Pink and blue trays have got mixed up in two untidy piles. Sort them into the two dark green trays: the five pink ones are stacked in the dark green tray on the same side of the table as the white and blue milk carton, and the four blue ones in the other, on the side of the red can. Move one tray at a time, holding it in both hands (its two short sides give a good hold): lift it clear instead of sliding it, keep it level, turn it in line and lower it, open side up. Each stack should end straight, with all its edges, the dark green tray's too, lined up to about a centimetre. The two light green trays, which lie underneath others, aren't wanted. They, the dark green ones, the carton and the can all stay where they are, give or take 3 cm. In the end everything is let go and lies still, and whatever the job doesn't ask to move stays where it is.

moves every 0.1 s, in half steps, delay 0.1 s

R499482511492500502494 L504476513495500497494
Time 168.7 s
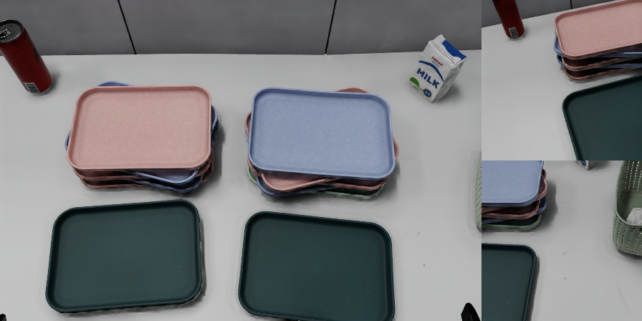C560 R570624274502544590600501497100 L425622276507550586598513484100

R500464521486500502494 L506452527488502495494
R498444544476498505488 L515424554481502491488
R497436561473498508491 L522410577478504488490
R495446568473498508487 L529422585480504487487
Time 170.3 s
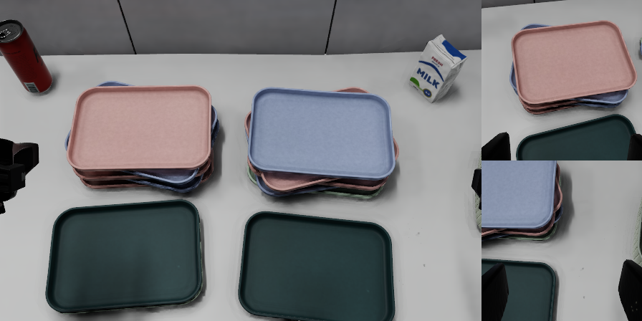C560 R569609306494573568599510498064 L440602313519574564598492481064

R494510552487498504493 L550506558489500491494
R494512564485500506500 L559506568489500491500
R495510547489500505500 L544508552491500492500
R492512546489500505494 L547510549493500491494
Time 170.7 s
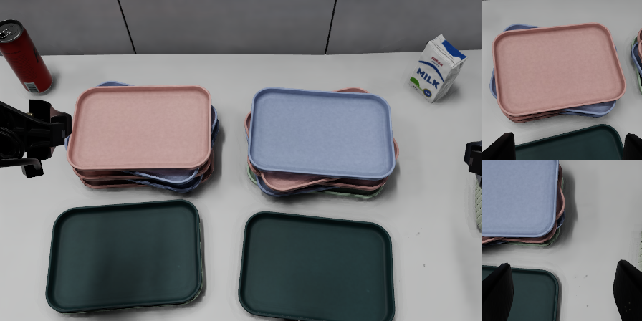C560 R569611316492579561599512498058 L448604323521579558597487482058

R492516550487498506494 L554514551491500492494
R490518559487498506500 L565518560490500493500
R493516541489498505500 L550514544494500493500
R493520541489500505494 L551518541494500493494
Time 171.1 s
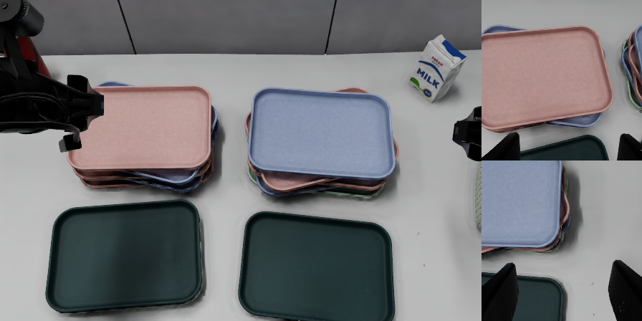C560 R568614323490582557599514497053 L454607330523581554597485482053

R492524546488500503494 L556524544492498494494
R491528557487500504500 L567530552490498493500
R493522540490498503500 L550522538492500494500
R493524540491498505494 L552526535494500495494
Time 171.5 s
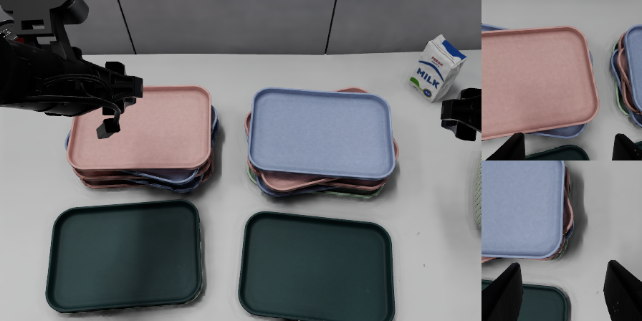C560 R567618330488585552599516497047 L462612337524584549597482484047

R491528542489498505494 L558528535494500493494
R490534551487500506500 L572538540492498494500
R492526536490500503500 L553528531494498495500
R491528534490500503495 L553532526494498495495
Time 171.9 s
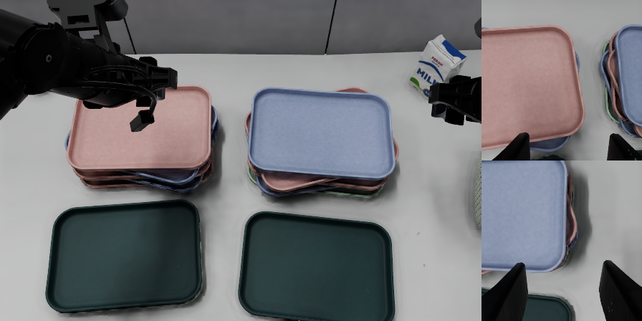C560 R567623337486587547598518496042 L470618342525586545597480485042

R490532538489498505495 L558534527493498496495
R490540546487498506500 L570542532492500494500
R490532532491500505500 L554532522494500495500
R490532530490500503495 L553536518495500497495
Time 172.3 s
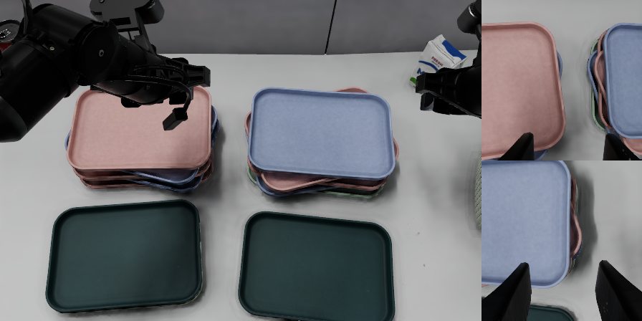C560 R566628344484590542598519495038 L479625346525588541597478487037

R491536534490500503495 L559540518493498496495
R489544543489500505500 L571550521493498496500
R491534527491500505500 L552538514495498497500
R491536526491500505495 L551540510495498497495
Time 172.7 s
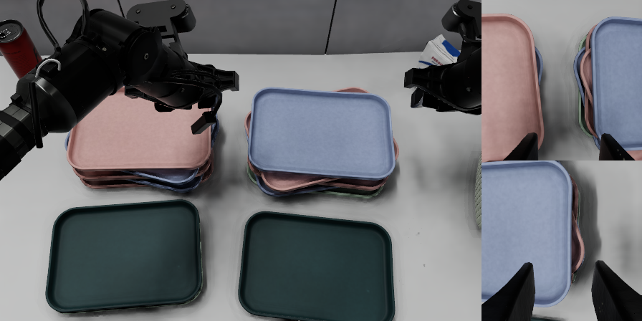C560 R565635349483591537598520494033 L487633349525590536597477489033

R489538528491498505495 L557542511495498497495
R487546535488498503500 L566550512493498496500
R488536524490498503500 L550540508
R491536519492500502500 L543540504
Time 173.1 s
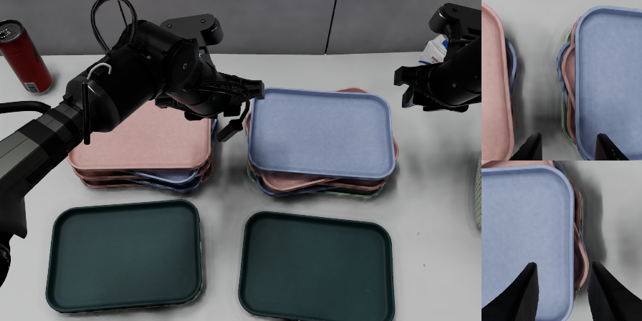C560 R564641354482593533597522493029 L495641350525591532597476491028

R492534515493500504500 L538536503498500499500
R490534517495500504500 L541534505497500497500
R492530517 L536532502
R494518514499500502500 L525520501
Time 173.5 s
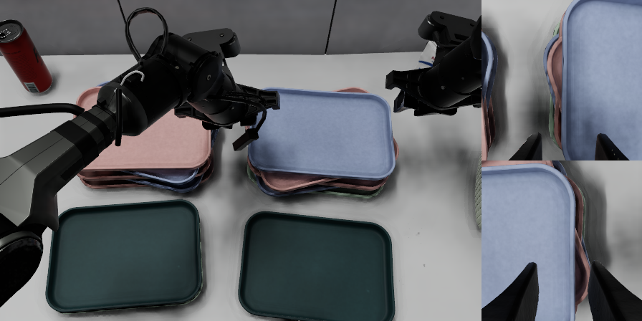C560 R563647356480594529597523492029 L500648351525592530597477492028

R495516512 L519514501
R495516510 L515514502
R496518509 L513516501
R495522506 L512522499
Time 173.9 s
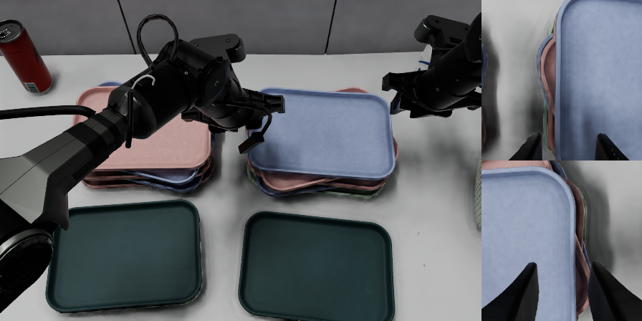C560 R562650357480594528597523492029 L501650351525592530597476492028

R497524503 L512524497
R497524503 L511524495
R497522503 L509522495
R496516501 L510514497
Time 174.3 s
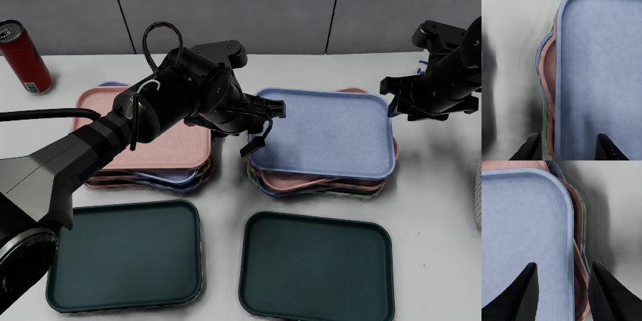C560 R562653357480594529597523491029 L502653351526592530597476492028

R496510501 L508508498
R496506501 L507506496
R496506501 L508504498
R496506501 L507504496
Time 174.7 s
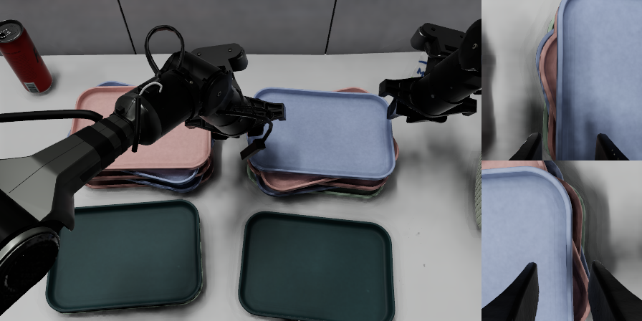C560 R562654357480594529597523491029 L502654351525592530597476492028

R496506501 L507502496
R496506501 L507502496
R496506501 L508502498
R498504501 L508502498
L507502496
L507502496
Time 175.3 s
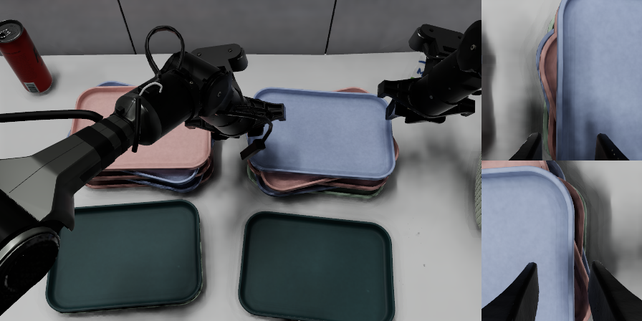C560 R562654357480594529597524492029 L502654351525592530597476492028

L507502496
L508502498
L508502498
L508502498
L506502498
L506502498
L506502498
L506502498
L506502498
L506502498
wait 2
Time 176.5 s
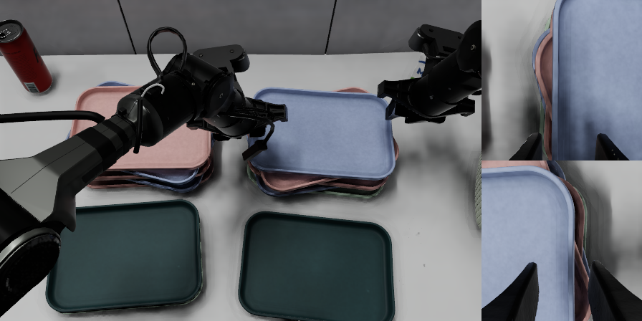C560 R562654357480594529597524492029 L503655351526592530597475492028

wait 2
R497520505 L499520504
R496540509498500499500 L496540509
R496550509 L496552507
R497550505 L494554508
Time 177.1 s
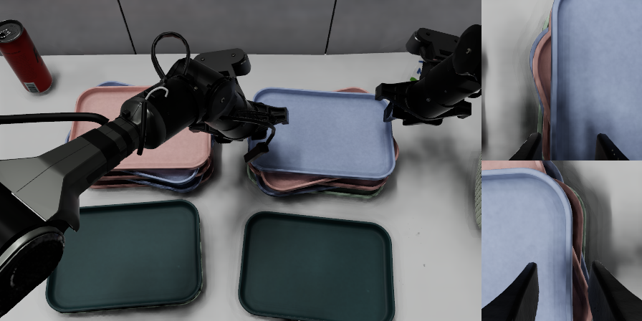C560 R562658358480594528597523492029 L503658351526592530596475492028

R499538502 L493542506
R499526502 L493528506
R499514502500500500494 L493514506501498502494
R499504502500500500494 L493506506501498502494
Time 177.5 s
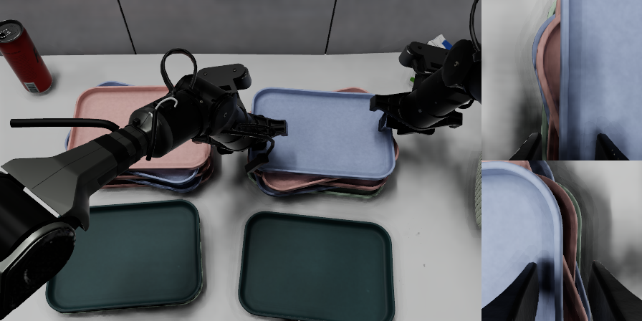C560 R562664359480594527597523492028 L503665351526592530597475492027

R498500501500500500489 L491502507501498502489
R498500501500500500489 L491500507500500500489
R500500500500500500489 L491500507500500500490
R502500499500500500492 L491500507501500502492
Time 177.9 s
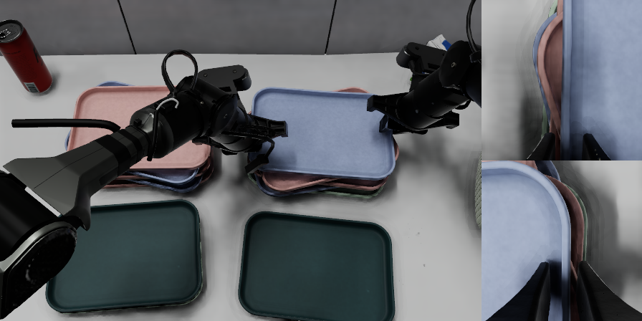C560 R561664359479594528597524492012 L504665351526592530596475493010

R504502499500498500493 L493500506501500502494
R501502498499498498495 L491502505501500502495
R501504496498498499495 L493502504501500502495
R501504496 L493502504501500502495
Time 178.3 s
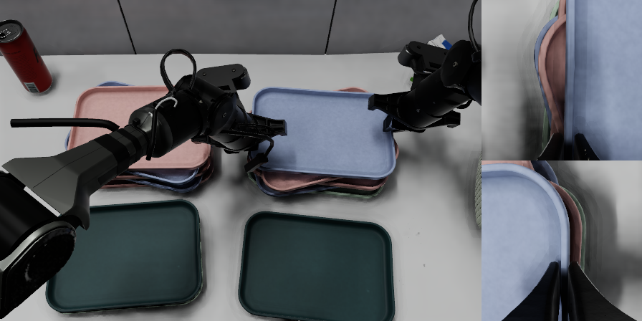C560 R561664359479594528597524492005 L503665352526592530596475493005

R501502498 L493502504501500502495
R501482496498498499504 L492482502501500502504
R501462496 L492460502
R491446490 L482444497
R481432485 L472432489
R459440472 L451442475
R439454463501498498500 L433458463500498500500
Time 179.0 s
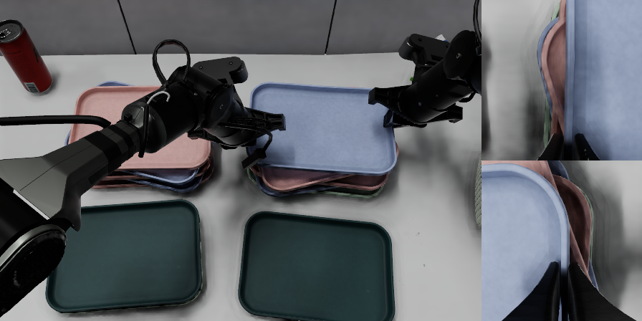C560 R559659358479594527597524492005 L501659350526592529597475494005

R434470459 L428474460
R433480457501496498500 L428484458502498501500
R432482459 L428486458
R428482458504496499500 L423488458504496499500
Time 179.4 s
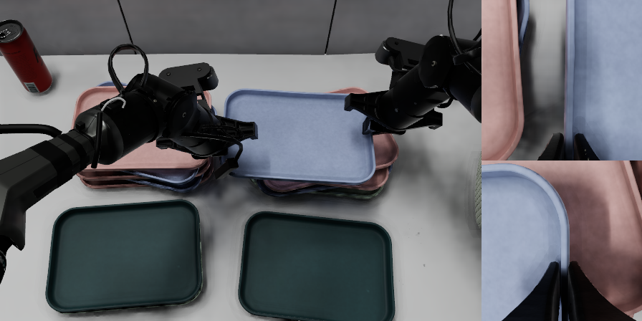C560 R548656351478594526597524493005 L490656343525593529597475495005

R450484473 L447488474
R450484473504496499500 L446488472504498499500
R446484470503494497500 L441488467504496499500
R431484464503494497500 L430490458504496499500
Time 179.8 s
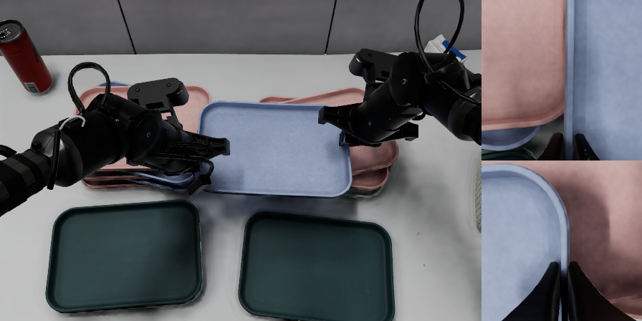C560 R538655346478594525597524495005 L481655336524593529597476497005

R451484475 L448488471
R452486472504496499500 L448490471504498499500
R447486469504494499500 L441490467502496499500
R433486463504494499500 L430490458502496501500
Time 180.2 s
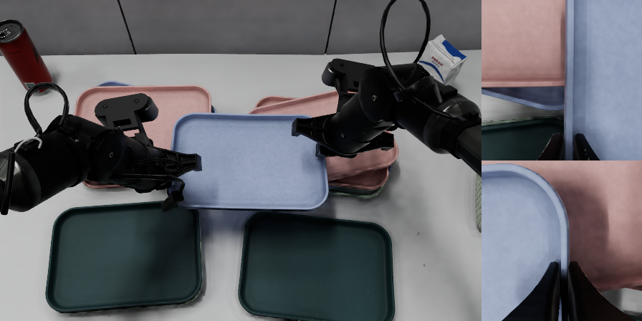C560 R528655341477594525597524497005 L471655330523593530597476499005

R451486475504496499500 L448490471
R451486475503494497500 L447490469504496499500
R446486470503494497500 L440492465504494499500
R433486463503494497500 L431492455
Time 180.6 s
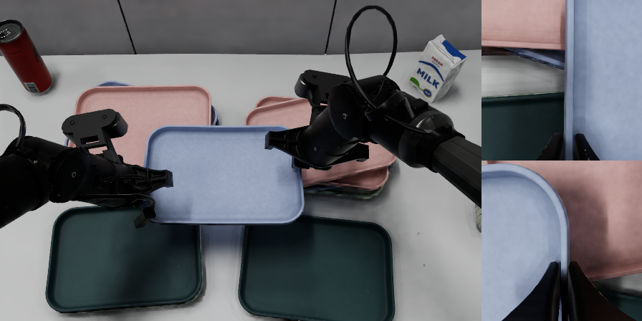C560 R519655336476594524597525499005 L462655323522593530597476502005

R454486476504496499500 L450490471
R452486476504496499500 L448492471504496499500
R444486472504494499500 L441492467
R430486466504494499500 L428492458502494499500
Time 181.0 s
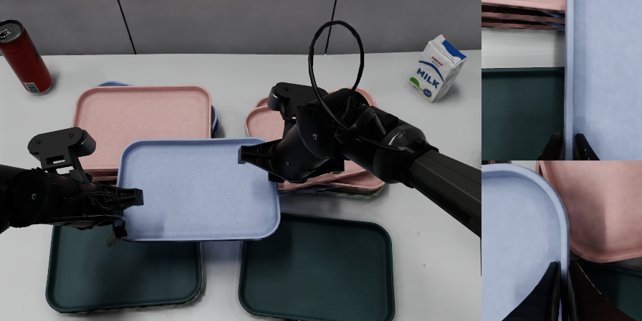C560 R508654330476594524597525502005 L452654316522592531597476504005

R450490477503494497500 L446494470
R449492475501494498500 L445494468
R443492469501494498500 L439494461500496500500
R432492459501494498500 L428496452500494500500
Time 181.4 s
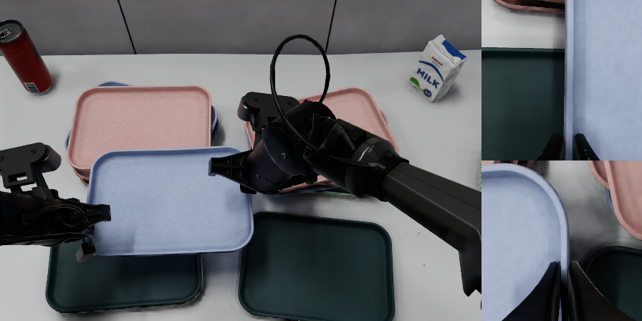C560 R500653326474594524597525504005 L443654311521592532597476505005

R454492470501496496500 L450496462
R454500470501496496500 L450506462
R446508465501496496500 L441512461
R438514459 L433518457
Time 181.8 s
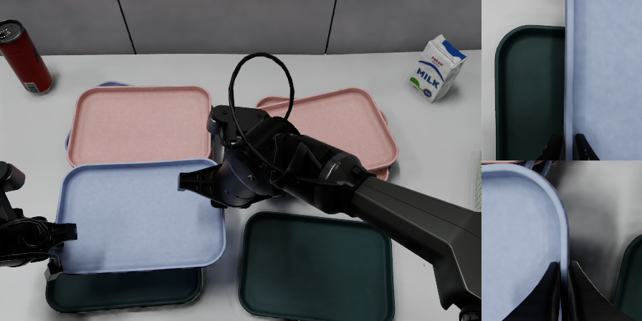C560 R490654321474594524596526506005 L434654305521592533597476507005

R454526470 L449530467
R472532481 L467536478
R483534492 L478536490
R491528496 L484528496
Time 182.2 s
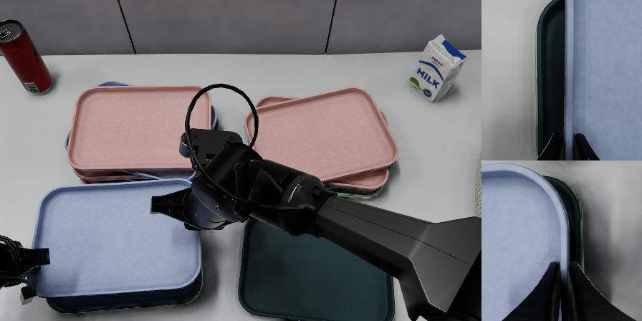C560 R482658315474594523597525506005 L426659299521592532596475508005

R496526499 L492524500
R501524502 L496522501
R503522503 L498522501
R504522501 L498520501
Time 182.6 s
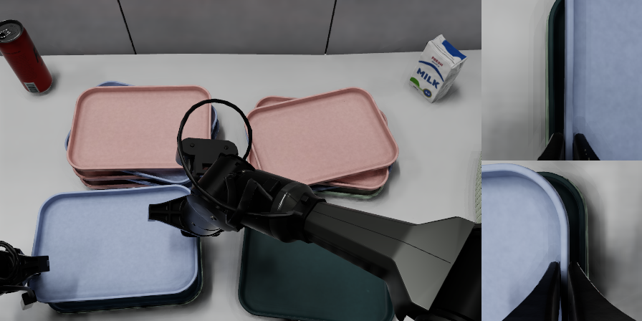C560 R481663315474594523597525507005 L425664299521592533596475508005

R504520501 L499518502
R505520503 L499518502
R503520503 L499518502
R502514501 L498512501
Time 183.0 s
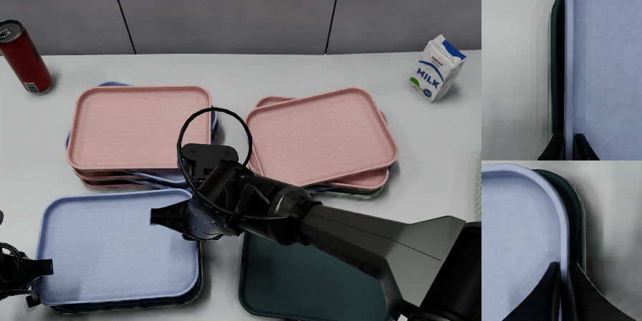C560 R481666315474594523597525506005 L425666299521592533596475508005

R504508501 L498506501
R504504501
R504502501
R504502501
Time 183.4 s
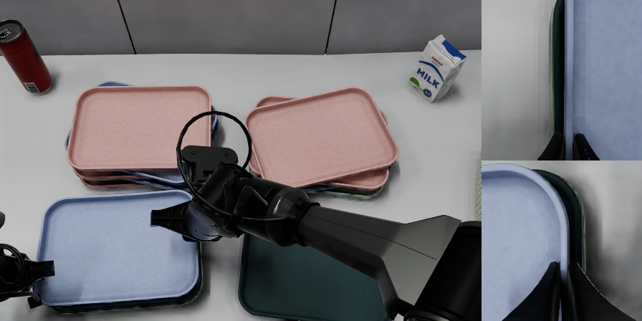C560 R481667315474594524597525507005 L425667299521592533596475508005

R504502501
R504502501
R504502501
R504502501
R504502501
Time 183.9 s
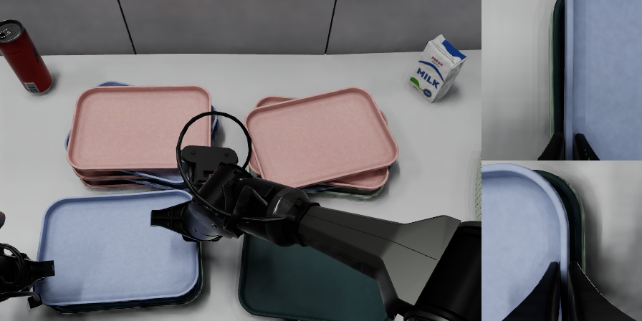C560 R481667315474594524597525507005 L425668299521592533596475508005

R504502501
R504502501
R504502501
R504502499
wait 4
R503514503499496498500 L503512497498496501500
R504526505 L505524494
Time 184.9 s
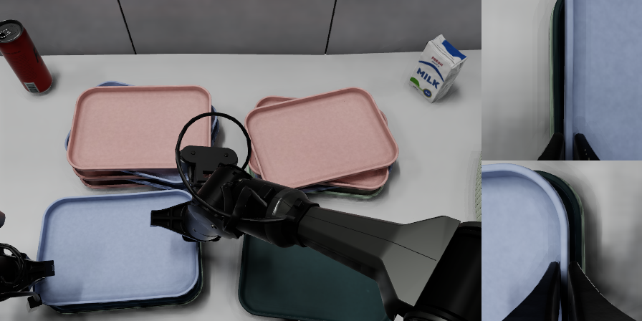C560 R481667315475594524597524507005 L425668299521592533596475508005

R504532505499494498500 L504532493498494501500
R502532506 L503532495
R502526506 L502524499
R502520506 L501518502
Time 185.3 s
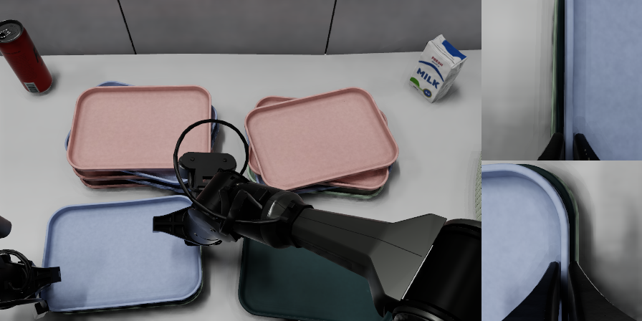C560 R481672315476594523597523509005 L425672297521592532596474511005

R501512504501498502515 L501510502502498501514
R501506504501498502515 L501504502502498501514
R499502504501500504510 L500504500501500502509
R495496506502504506500 L501502498
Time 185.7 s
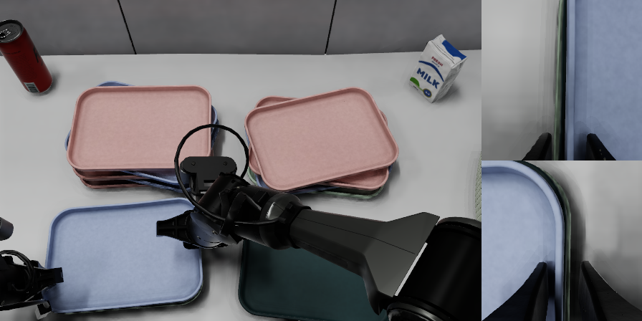C560 R482674315477595523597521512018 L425674298520592534596475511018

R495496506500504506500 L503502497
R495496506500504506500 L503502497
R495472504500504506500 L504478499
R495448504500506506500 L502456499
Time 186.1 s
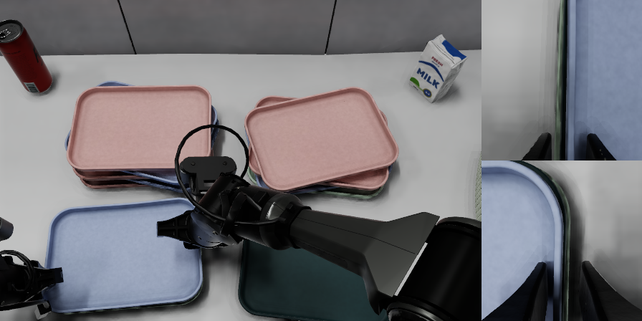C560 R482674315477595523597521513018 L425674298520592534596475511018

R496428516500506506500 L503436516
R492412531500506508500 L506430527
R492418552503508512500 L506442550
R494432564504510515500 L507454567498502499500
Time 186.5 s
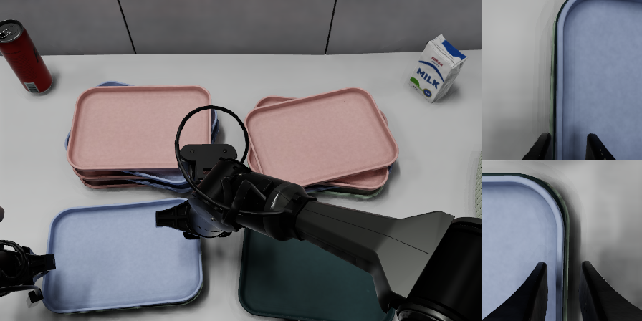C560 R483667318478595523597519512018 L425665301519592534596476511018

R495444570504510515500 L506464579
R494460552502508514500 L506478557
R494466550502508514500 L508480556496504499500
R494466552502508514500 L508480562496506499500
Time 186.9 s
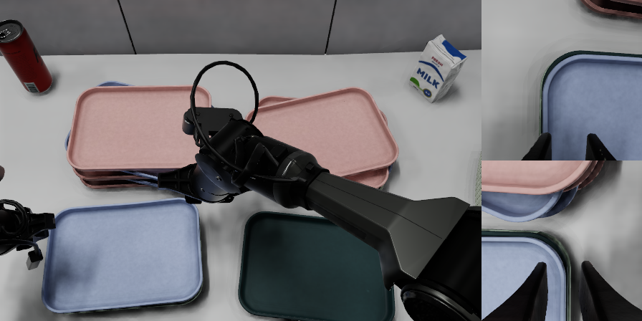C560 R483660328475593527597523510018 L425659312520592533597476510018

R493462562504510515500 L508474577496508499500
R494466550504510515500 L507480560496506499500
R494466552504510515505 L507480560496506499505
R493466556504510515505 L508480564493506498505
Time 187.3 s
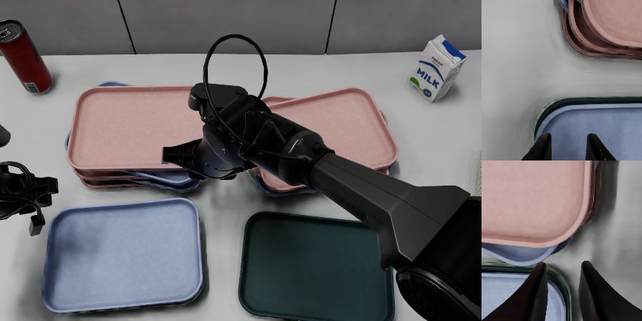C560 R484657336473592530596526508019 L425656324521593531597476507019

R492462567507510517500 L508476577493506498500
R494466552504510515500 L506480559496504499500
R495466554504508515500 L508480558496504499500
R492464559504508515500 L509480566496506499500
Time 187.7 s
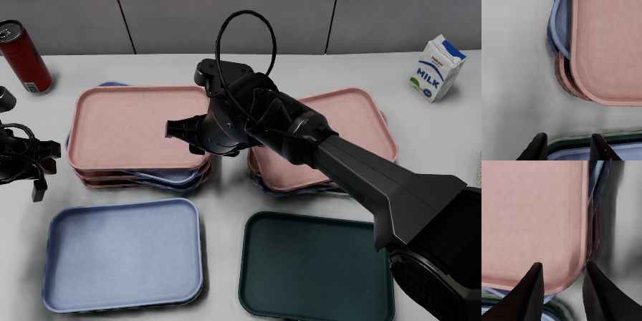C560 R485654345471589534595529506023 L425653335522593529597475505022

R494462564504508515500 L509476574496506499500
R494466552504508513500 L508480558
R494474545501506512500 L509488547
R491480542501504510500 L507494540
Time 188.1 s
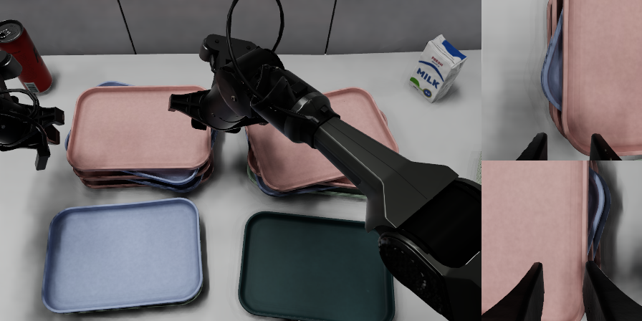C560 R485651354469587537595532504023 L425651346523593527597475503022

R493482540501504510500 L509496537
R492482529501504510500 L508496527
R492490517501504510500 L508504514
R490496509501502510500 L506510507
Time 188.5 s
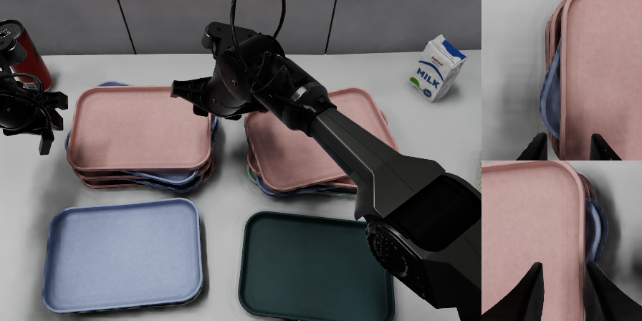C560 R486651360469587538595532503023 L426651352523594526597475503022

R490500507501502510500 L507514504
R488502508501502510500 L507516504
R488504510501504510500 L506516505
R488504510501504510500 L506518505
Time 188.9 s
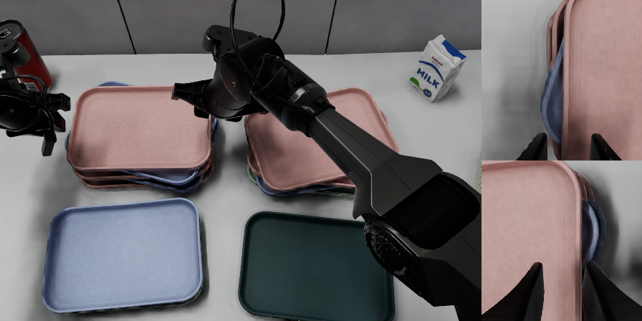C560 R486654360469588537595532503023 L426653352523594525597475504022

R490500509501504510500 L507514504
R490494507501504512500 L507508504
R490488507503504512500 L507502504
R488484508503504512500 L509500502
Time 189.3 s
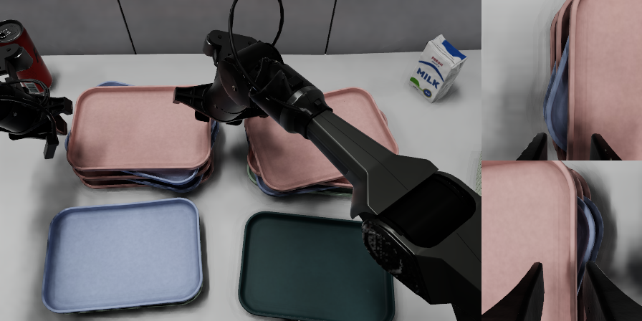C560 R486656360470588536595532503023 L425655353523594525597476504022

R488480508503504512500 L509500502
R488478508503504512500 L509500502
R488478508503502512500 L509498502
R488478508503502512500 L509498502
R488480508503504512500 L507498502
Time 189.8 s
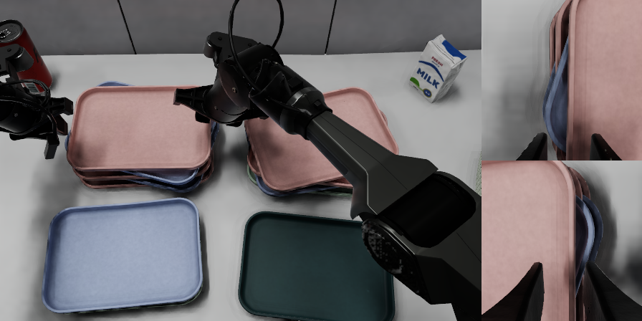C560 R486657360469588536595532503023 L426656353523594525597476504022

R488478508503504512500 L507498502
R488478508503504512500 L507498502
R488478508501504512500 L507498502
R488478508501504512500 L505498503
R488478508501504512500 L505498503
R488478508503504512500 L504498501
R490480507503504512500
R490480507503504512500
R488480508501504512500
R488478508503504512500
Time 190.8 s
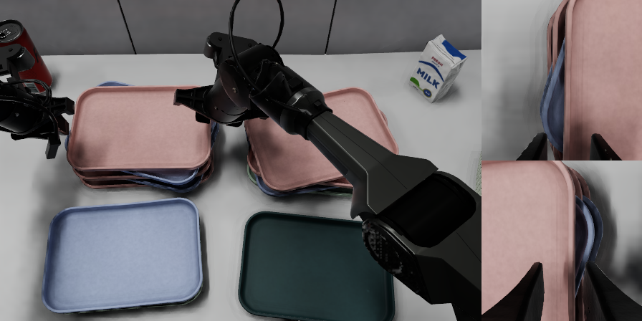C560 R486657360469588536595532503023 L426656353523594525597475503022

R488476508503504512500
R488476508503504512500
R488476508501504512500
R487478506501504512500
R488476508503504512500
R490478507503504512500
R490478507503504512500
R489490505501504512510 L502512501500502500510
R489500505503504512510 L504522501500502500510
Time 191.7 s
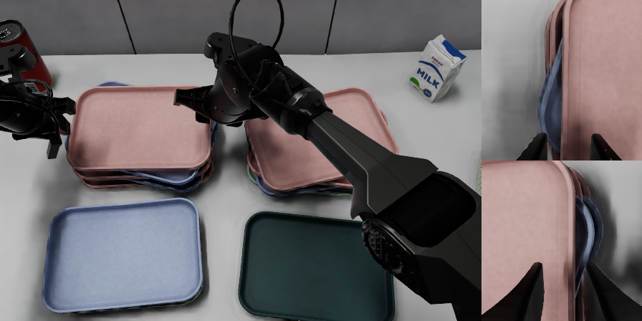C560 R486657360469588536595532503025 L426656353523594526597475503025

R490504507503506512505 L506528500500502500505
R490498507503506512500 L504526501
R488494508503506512500 L502524499
R486496508503504512500 L500522500
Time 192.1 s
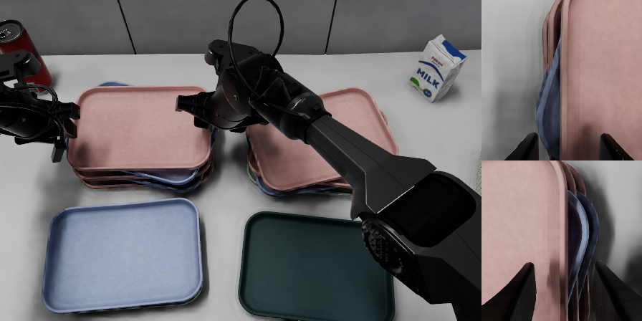C560 R486661360469588536595532503032 L427659353523594526597475503032

R486498508503504512500 L500522500
R484502509501504512500 L500524500
R486504508501504512500 L502524499
R486498508501504510500 L502520499
